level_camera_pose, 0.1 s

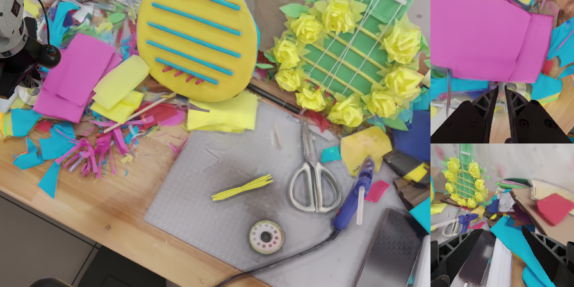R 361 648 90, 16 60 78, 98 -2 -19, 82. L -337 793 424, -6 100 7, -20 5 -98, 15. Camera 811, 0 94 35, 100 0 0
R590662273516560578598498481082 L416698356494600507480505402015

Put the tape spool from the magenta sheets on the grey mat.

L416697356482598511482508402000
